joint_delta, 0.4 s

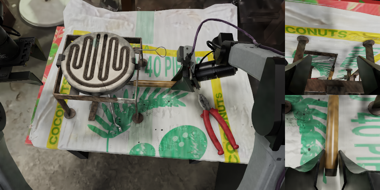R joints -3 128 87 -48 -62 -87, 416 -121 40, 6 88 -47, 100 -9 -2, 25. L joints 17 130 122 -83 3 -77, 423 312 114, -1 -6 -100, 100 6 -1, 87. Camera 73 8 646, 44 -3 -90, -2 -100 2

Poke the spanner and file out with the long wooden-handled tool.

R504477469510521495497
